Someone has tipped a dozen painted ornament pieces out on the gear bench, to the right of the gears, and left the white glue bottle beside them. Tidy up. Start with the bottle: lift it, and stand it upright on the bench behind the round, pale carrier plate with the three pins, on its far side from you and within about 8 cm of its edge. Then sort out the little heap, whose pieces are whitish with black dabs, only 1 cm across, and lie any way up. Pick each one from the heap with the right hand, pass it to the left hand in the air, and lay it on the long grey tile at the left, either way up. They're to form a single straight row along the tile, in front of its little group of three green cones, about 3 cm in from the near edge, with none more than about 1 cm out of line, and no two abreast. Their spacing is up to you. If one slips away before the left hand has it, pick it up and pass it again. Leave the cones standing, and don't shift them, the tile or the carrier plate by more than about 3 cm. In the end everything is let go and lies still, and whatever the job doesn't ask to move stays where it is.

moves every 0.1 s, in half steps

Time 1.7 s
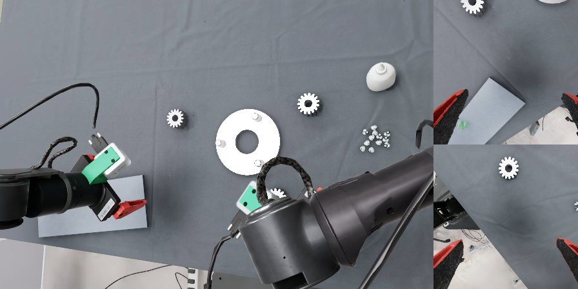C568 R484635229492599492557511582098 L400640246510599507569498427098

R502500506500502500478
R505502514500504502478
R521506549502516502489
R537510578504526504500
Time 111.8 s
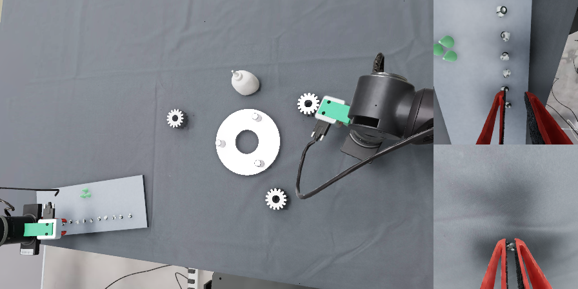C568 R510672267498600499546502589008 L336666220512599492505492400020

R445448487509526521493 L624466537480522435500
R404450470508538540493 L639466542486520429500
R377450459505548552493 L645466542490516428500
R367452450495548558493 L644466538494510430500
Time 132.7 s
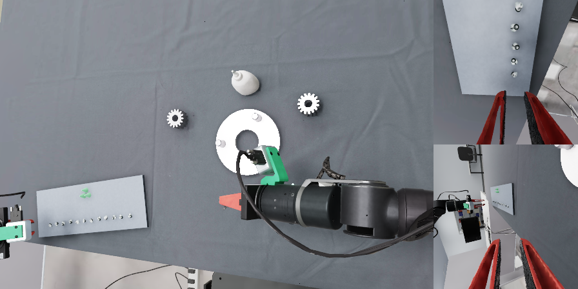C568 R449644239407538504537593499020 L318658220500600500512500401019

hold
hold
hold
hold
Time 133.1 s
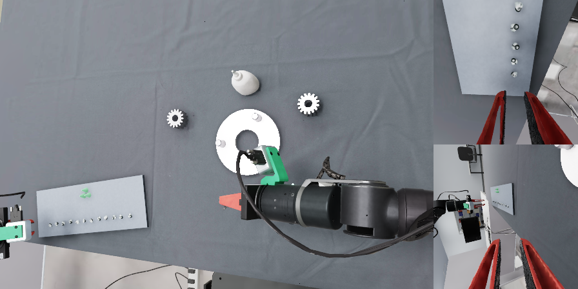C568 R449644239407538504537593499020 L318658220500600500512500401019

hold
hold
hold
hold
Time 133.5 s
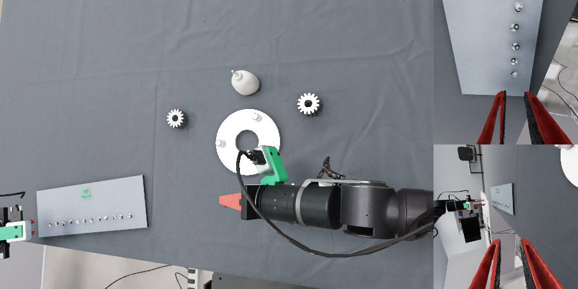C568 R449644239407538504537593499020 L318658220500600500512500401019

done
